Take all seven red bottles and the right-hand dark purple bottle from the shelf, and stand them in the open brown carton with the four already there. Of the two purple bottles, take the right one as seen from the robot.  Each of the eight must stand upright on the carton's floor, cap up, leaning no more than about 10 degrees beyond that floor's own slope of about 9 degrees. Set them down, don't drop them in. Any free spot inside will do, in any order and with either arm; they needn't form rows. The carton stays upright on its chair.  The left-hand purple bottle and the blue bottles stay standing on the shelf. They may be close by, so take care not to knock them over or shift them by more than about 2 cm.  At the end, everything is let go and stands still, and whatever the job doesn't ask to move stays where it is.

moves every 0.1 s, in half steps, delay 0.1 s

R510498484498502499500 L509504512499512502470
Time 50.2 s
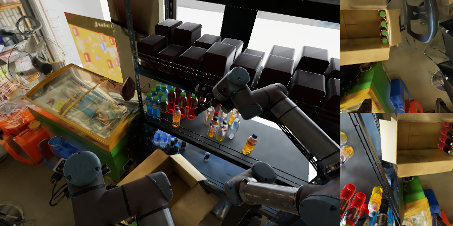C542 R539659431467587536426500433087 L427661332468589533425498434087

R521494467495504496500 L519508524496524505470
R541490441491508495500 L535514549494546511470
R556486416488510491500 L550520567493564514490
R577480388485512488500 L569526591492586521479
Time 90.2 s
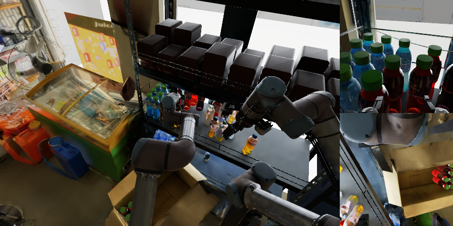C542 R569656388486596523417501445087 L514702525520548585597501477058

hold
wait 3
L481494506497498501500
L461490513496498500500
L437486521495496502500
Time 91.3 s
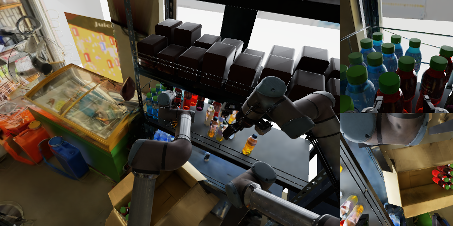C542 R569656388486596523417501445087 L504701528518550584598501478058

L487510559
L504520576
L516526589501502498500
L517528581501504503500
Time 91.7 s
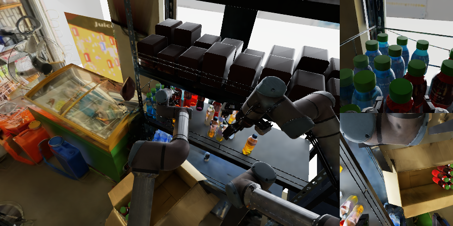C542 R569656388486596523417501445087 L502702536518551584598501479058

L515528569502504507500
L511520547502504507460
L507514528500504504460
L503508514501502503460
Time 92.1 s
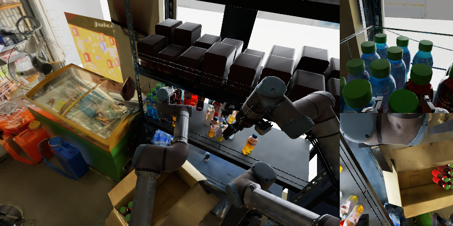C542 R569656388486596523417501445087 L504705544519550584597503477058

L502504507
L501502503500500500460
L502500501500500500460
L502500501500500500460
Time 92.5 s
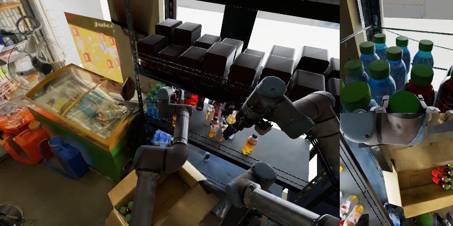C542 R569656388486596523417501445087 L504705545519550584597503477041

L502500501500500500460
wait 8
L505494491502506501490
L508486484504512501490
L510480474504516501490
L509474465504518501490
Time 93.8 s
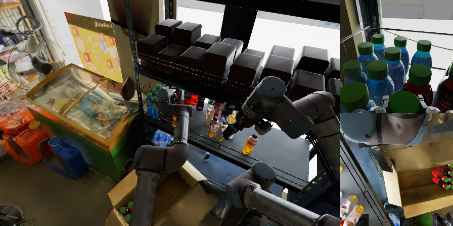C542 R569656388486596523417501445087 L505705544521550584596503474041

L506470453503516499490
L505466446501514498490
L510466431499512497490
L518470417498508499490
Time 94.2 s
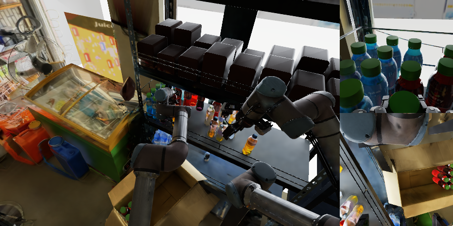C542 R569656388486596523417501445087 L506704538527550582595503468041

L543476411498500499490
L566480407500494500490
L597482410502490501490
L615486414504488500490
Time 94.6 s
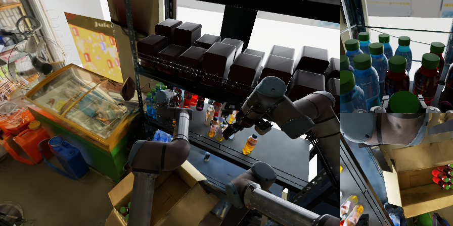C542 R569656388486596523417501445087 L512703528527552581595502468041

L625488416504488500490
L628490417504492500490
L607494405507494498490
L588496394510496495490
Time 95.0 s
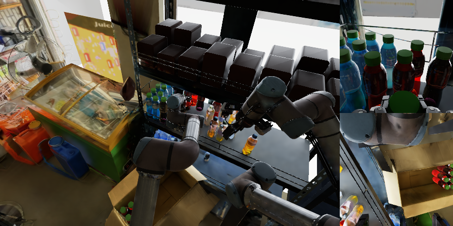C542 R569656388486596523417501445087 L527704518523551583596503472041

L552494376510500495490
L525492362510502495490
L505482365505506498490
L489472372503508499490
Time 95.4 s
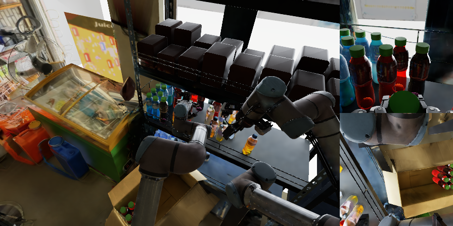C542 R569656388486596523417501445087 L533704503524548584596502472041

L489448398500510500490
L490426422499510502490
L489392443502510501490
L485368458504510500490
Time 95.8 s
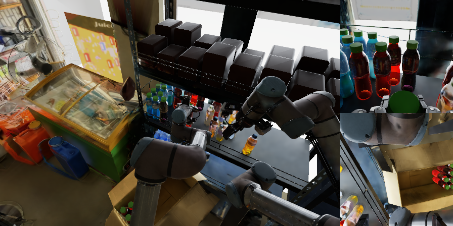C542 R569656388486596523417501445087 L533699492527548583595502468041

L472364460503504499490
L459368455498500499490
L433392439494488498490
L410416426490478498490
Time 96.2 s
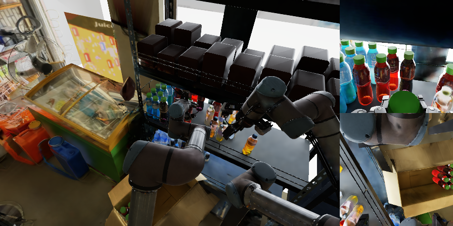C542 R569656388486596523417501445087 L529685487529549583594502466041

L392452418492466497490
L381482413494456498490
L378516415498446499490
L377542417500438500490
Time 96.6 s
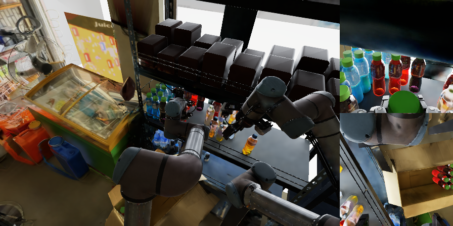C542 R569656388486596523417501445087 L516681477517552584598500480041

L382564416503430499490
L384578415503424499490
L387590414503420499490
L390596411504416500490
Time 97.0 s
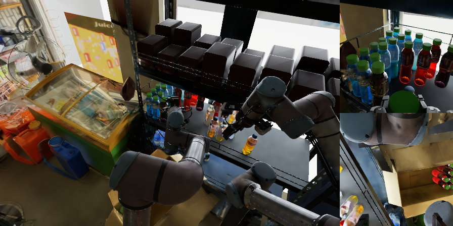C542 R569656388486596523417501445087 L503690467492552585600500510041

L397600409504414501490
L404604407504414501490
L411610406504414501490
L416616405501414503490
